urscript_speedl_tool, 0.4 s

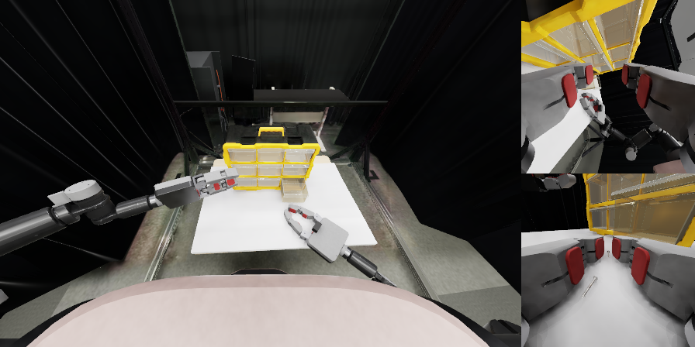R 133 653 337, -72 8 69, 69 1 72, 22. L -101 456 380, 89 8 44, 20 -95 -24, 61. Base. Camera 672, 0 75 66, 100 0 0

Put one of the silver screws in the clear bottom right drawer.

speedl(in_tool([0.007, 0.000, 0.001, 0.00, 0.01, 0.02]), a=5) # right
rq_move(221) # right
speedl(in_tool([0.000, 0.000, 0.000, 0.00, 0.00, 0.00]), a=5) # left
rq_move(110) # left
set_base([0.000, 0.000, 0.000])
